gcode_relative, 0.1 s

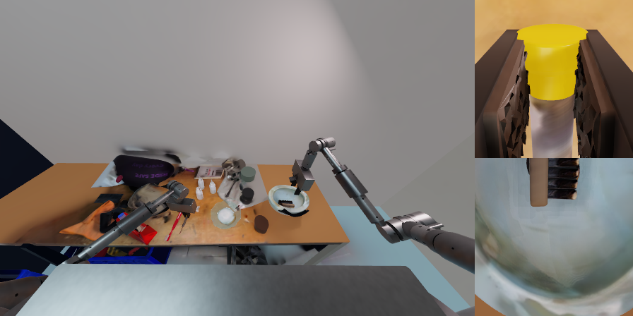R 562 -340 211, 0 0 -100, 100 -3 0, 53. L 501 309 16, 1 -1 -100, -13 -99 1, 13. Base. Camera 83 -1 832, 77 0 -64, 0 -100 1

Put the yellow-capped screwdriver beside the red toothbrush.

T1 G91 G1 X0.0 Y0.0 Z0.0 A0.0 B0.0 C0.0 S52.8
T2 G91 G1 X0.1 Y-0.3 Z-0.1 A0.0 B0.0 C-0.4 S37.4
